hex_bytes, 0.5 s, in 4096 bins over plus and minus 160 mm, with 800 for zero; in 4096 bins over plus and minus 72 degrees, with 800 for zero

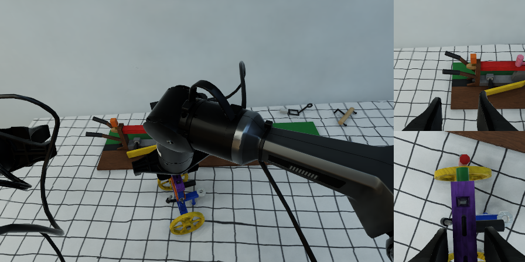R -64 397 301, -14 93 34, 95 3 31, 26. L -268 258 272, 0 45 89, 100 1 0, 24. Camera 550, -4 70 72, 100 5 0

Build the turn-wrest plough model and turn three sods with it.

92A8F35738778D28B8BB3800800800800800800C42
